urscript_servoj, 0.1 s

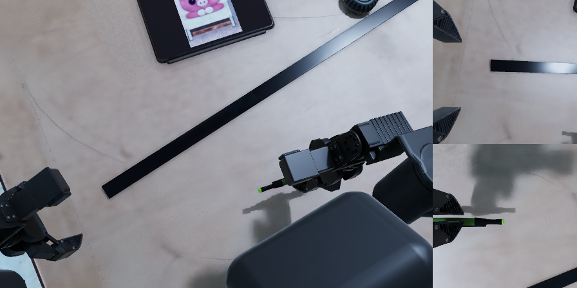R joints 10 -49 37 -152 46 70 80, 215 -135 70, 3 34 -94, 99 -11 -1, 10. L joints 6 66 -4 -137 -6 51 -76, 321 271 131, 5 -34 -94, -99 -16 0, 89. Camera 139 69 1059, 20 -9 -98, -43 -90 0
servoj([0.1785, -0.8477, 0.6371, -2.6582, 0.8043, 1.2142, 1.4023]) # right
rq_move(232) # right
servoj([0.1102, 1.1538, -0.0771, -2.3942, -0.0998, 0.8933, -1.3351]) # left
rq_move(45) # left

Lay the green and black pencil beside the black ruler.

servoj([-0.0175, -0.7644, 0.7747, -2.5651, 0.8757, 1.2652, 1.4851]) # right
rq_move(255) # right
rq_move(42) # left
